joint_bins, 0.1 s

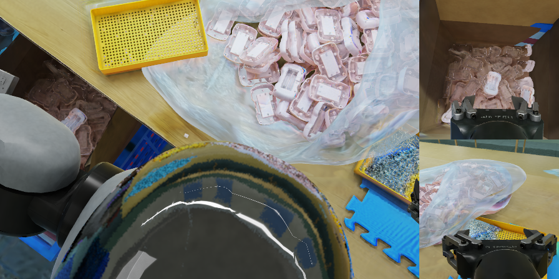R joints -122 74 72 136 21 -33 -36, 296 -343 153, 78 20 -59, 24 -97 -1, 102. L joints 31 -8 97 -86 -97 -12 -3, 103 540 -186, 22 0 -98, 0 -100 0, 72. Camera 40 13 1030, 16 8 -98, 44 -90 0

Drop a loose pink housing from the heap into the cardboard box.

128 128 128 128 128 128 128 255 124 139 126 119 134 134 127 183
